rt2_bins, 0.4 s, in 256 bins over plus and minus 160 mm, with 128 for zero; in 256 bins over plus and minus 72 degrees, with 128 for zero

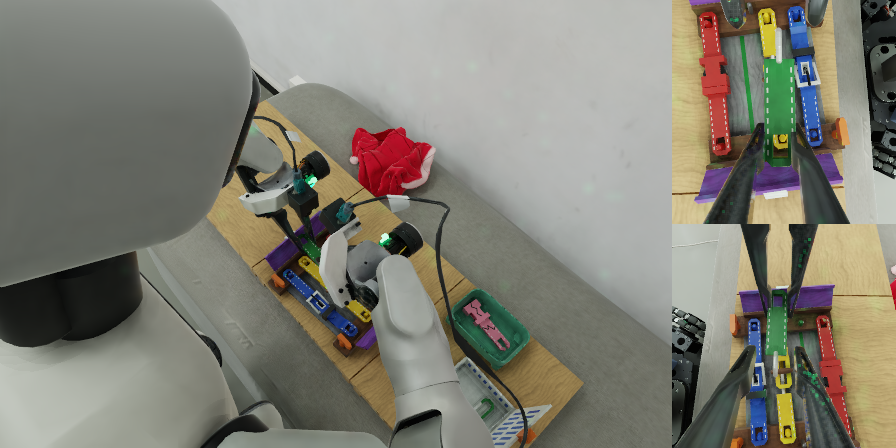R 257 14 169, 9 78 -62, 99 -12 0, 27. L 262 68 130, -7 -63 -77, -99 13 -1, 17. Camera 22 -224 755, 40 38 -84, 69 -73 0

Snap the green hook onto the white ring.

0 135 118 128 131 130 110 93 128 128 128 128 128 128 255
